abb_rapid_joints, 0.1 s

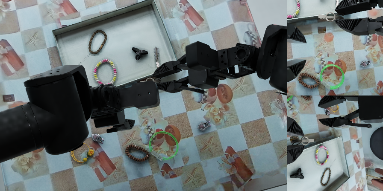R joints -52 -53 82 -103 -41 16 26, 415 -51 112, 16 76 -63, 98 -20 0, 18. L joints -84 38 -108 -115 45 51 -25, 358 45 97, -3 -30 -95, -99 13 -1, 33. Camera 196 48 1018, 21 -5 -98, -26 -97 0
T_ROB_R: MoveAbsJ [-51.7,-53.4,81.5,-102.7,-41.3,15.9,26.3], vmax, fine, tool0;
T_ROB_R: g_MoveTo 17.7;
T_ROB_L: MoveAbsJ [-84.2,37.8,-108.0,-114.6,45.2,51.2,-24.8], vmax, fine, tool0;
T_ROB_L: g_MoveTo 32.7;

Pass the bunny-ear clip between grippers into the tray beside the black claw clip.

T_ROB_R: MoveAbsJ [-51.2,-51.2,80.0,-100.7,-44.1,18.7,21.7], vmax, fine, tool0;
T_ROB_R: g_MoveTo 3.2;
T_ROB_L: MoveAbsJ [-86.6,38.5,-112.4,-115.4,39.6,48.0,-28.5], vmax, fine, tool0;
T_ROB_L: g_MoveTo 34.1;
